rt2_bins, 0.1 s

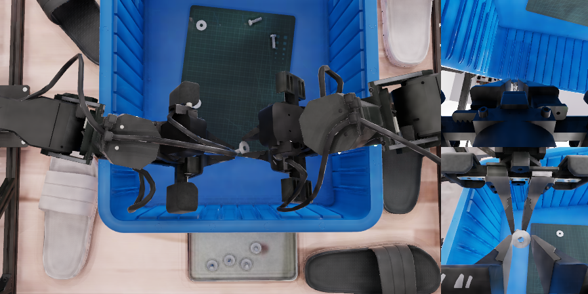R -79 -38 243, -12 76 -64, 99 2 -17, 20. L -86 -3 213, -9 -87 -48, 98 0 -18, 10. Camera -118 -7 861, 6 2 -100, 0 -100 -2

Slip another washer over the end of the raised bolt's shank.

0 128 128 128 128 128 128 255 128 128 128 128 128 128 255
